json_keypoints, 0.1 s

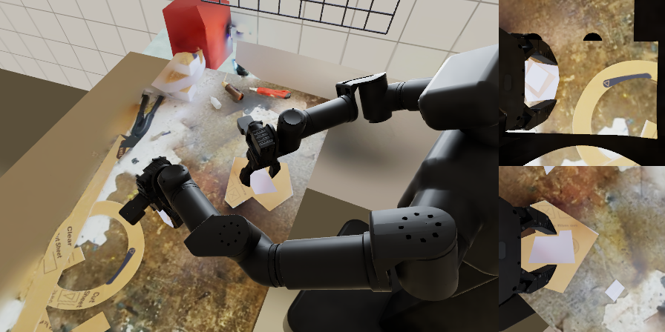R 448 44 9, 5 -3 -100, -47 -88 0, 81. L 593 340 3, -1 0 -100, 100 0 -1, 93. Camera 106 524 942, 36 -44 -82, -78 -63 0
{"right": {"points": [441.9, 47.9, 129.1, 471.5, 88.8, 9.1, 424.0, -0.4, 9.6]}, "left": {"points": [594.2, 339.7, 122.7, 649.4, 339.8, 2.2, 536.9, 339.9, 3.2]}}

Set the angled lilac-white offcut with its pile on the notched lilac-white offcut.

{"right": {"points": [441.4, 48.1, 131.1, 471.2, 92.4, 11.2, 421.2, -1.3, 11.2]}, "left": {"points": [583.2, 301.6, 140.6, 630.4, 294.1, 20.2, 534.2, 309.7, 21.0]}}
